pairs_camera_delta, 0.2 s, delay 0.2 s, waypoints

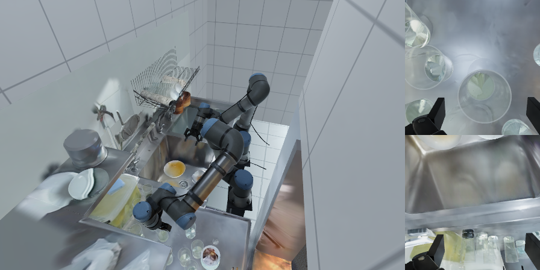R -91 66 1545, -36 93 -1, 87 33 -38, 88. L -226 487 1095, 7 57 82, 95 20 -23, 87. Camera 1604, 0 -76 -66

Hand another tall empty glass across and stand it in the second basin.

R: position x=+0 y=+0 z=+0 rotation rx=-0.3 ry=+0.7 rz=+0.0 | L: position x=+1 y=+10 z=+13 rotation rx=+0.0 ry=+0.1 rz=-0.2 grip=+1
